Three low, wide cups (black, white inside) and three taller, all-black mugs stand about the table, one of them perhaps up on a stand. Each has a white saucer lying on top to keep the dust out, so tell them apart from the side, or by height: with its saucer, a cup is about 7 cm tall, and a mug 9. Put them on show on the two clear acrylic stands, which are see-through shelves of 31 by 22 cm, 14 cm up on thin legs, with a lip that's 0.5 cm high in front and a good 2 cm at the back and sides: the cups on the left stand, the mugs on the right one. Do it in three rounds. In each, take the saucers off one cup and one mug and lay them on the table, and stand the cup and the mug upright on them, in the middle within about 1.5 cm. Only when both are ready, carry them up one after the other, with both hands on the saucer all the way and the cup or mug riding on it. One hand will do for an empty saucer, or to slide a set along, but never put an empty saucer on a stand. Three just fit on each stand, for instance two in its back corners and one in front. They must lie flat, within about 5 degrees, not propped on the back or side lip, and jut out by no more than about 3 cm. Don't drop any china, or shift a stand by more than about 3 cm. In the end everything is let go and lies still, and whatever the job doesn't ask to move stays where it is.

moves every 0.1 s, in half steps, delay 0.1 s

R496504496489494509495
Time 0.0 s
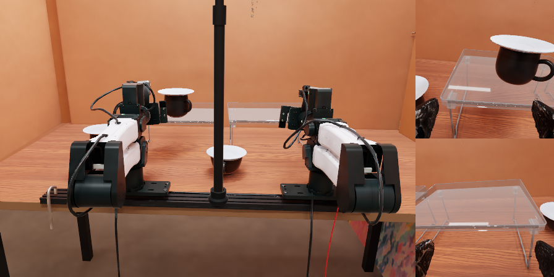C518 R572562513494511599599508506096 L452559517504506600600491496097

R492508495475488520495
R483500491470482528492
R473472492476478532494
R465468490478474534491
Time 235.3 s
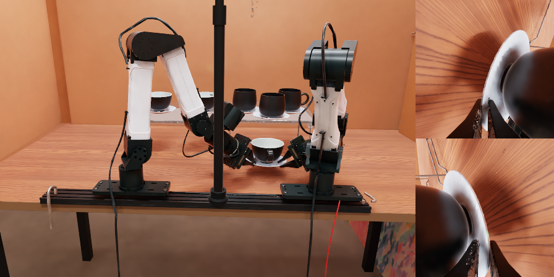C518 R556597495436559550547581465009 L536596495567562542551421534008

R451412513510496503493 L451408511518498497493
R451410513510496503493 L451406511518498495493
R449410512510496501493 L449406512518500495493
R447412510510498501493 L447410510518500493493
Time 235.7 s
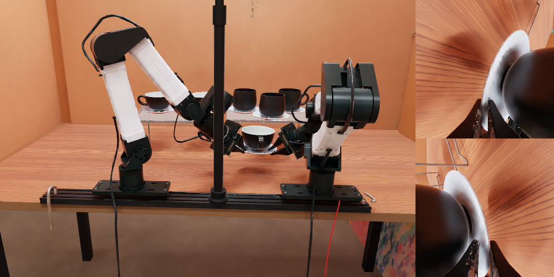C518 R548587495435557549547582467009 L528585495565563543552422535008

R445414510510500501493 L446412508518502493493
R444418508508502501493 L444414508518502495493
R443420510508502501493 L443414510518502495493
R441420514508504501493 L441414514520502495493
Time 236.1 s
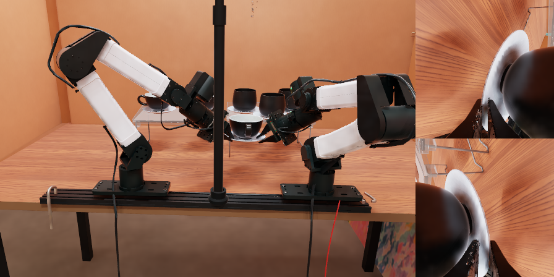C518 R538577495433557548548582468009 L518576494566562543551422536008

R439422516510504501493 L439414516520502497493
R437426518508504501493 L437418520520502497493
R437430522508504501493 L437422522520502497493
R436434526508504501493 L436426526520502497493
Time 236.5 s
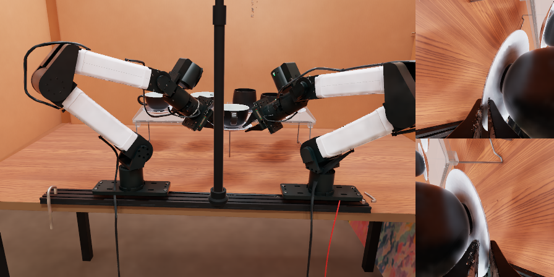C518 R527569495433557548548582468009 L507567494566562543550422536008

R434436531508504501493 L434426531520502497493
R434440537508504501493 L434430537520502497493
R435442541510502501493 L435432541520502497493
R435448545508502501493 L437438546522504498493
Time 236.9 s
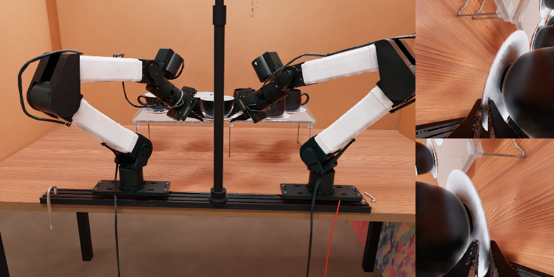C518 R515562499434558548548582468008 L495561498566562543549421538008

R437458548508502499493 L439438548524506498493
R442466554506502500493 L442442554524508498494
R442474556 L444448558524510500494
R444482558 L448454562526510502494
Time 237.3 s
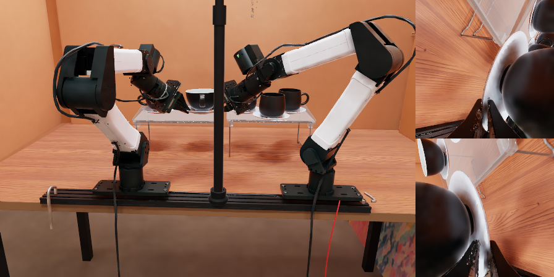C518 R504558507434557549548582469008 L484557506567560544545421541008

R444486560 L448458564528510504494
R446492562 L448466566528508504494
R446498562506496500494 L449472570526508506494
R448506564504494500494 L453480569526508506494
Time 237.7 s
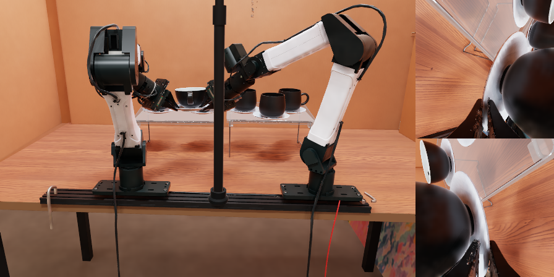C518 R495559517435557550548582468008 L474558516567560544544420541008

R450510564504494500494 L455484571524508506494
R452516565504494500494 L459490571524508506494
R456518563506494500494 L461492571526508506494
R469510544506492500494 L476484552526508504494
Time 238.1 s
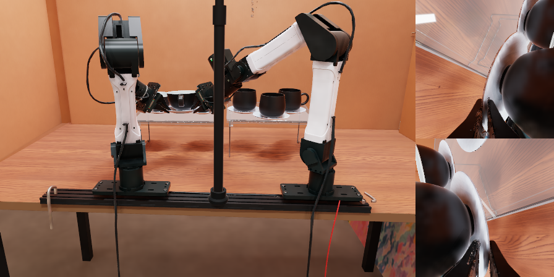C518 R487563526436558551547582467008 L467563526567560543544420541007

R476514534506492500494 L483488539524508504494
R482516529506492500494 L486490535524508504494
R484514525506492500494 L490486533524508504494
R489516517504490500494 L496490522522508504494
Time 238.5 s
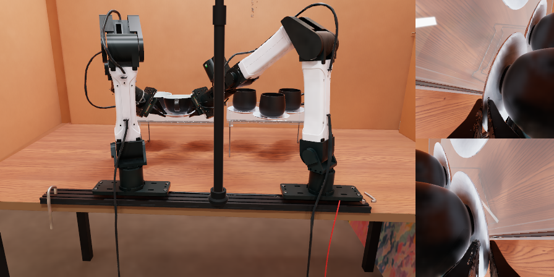C518 R484568531436557551547582467008 L463567530567559544545420540007

R493516511504490500494 L499490516522506504494
R494520506504490498494 L501494512520506503494
R496526500502490496494 L502502504516506503494
R498532496500490496494 L504508500514506501494
